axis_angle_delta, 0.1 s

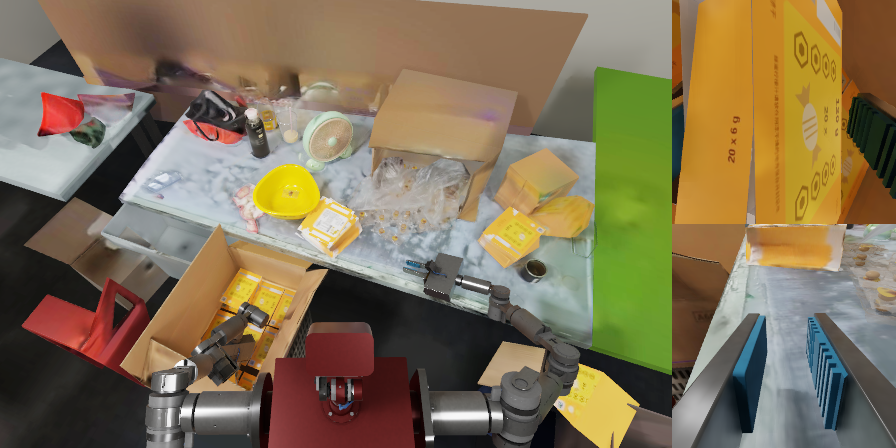R 506 -226 36, 44 86 -26, 89 -45 0, 21. L 228 435 -271, -53 34 -78, -28 79 54, 73. Camera -148 -14 1264, 56 2 -83, 0 -100 -3

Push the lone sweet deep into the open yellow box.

right position: 0.0 0.0 0.0; gripper: 2.0
left position: 0.3 -1.0 -0.8; rotation: -0.94 -0.25 0.24 2.1; gripper: 7.4
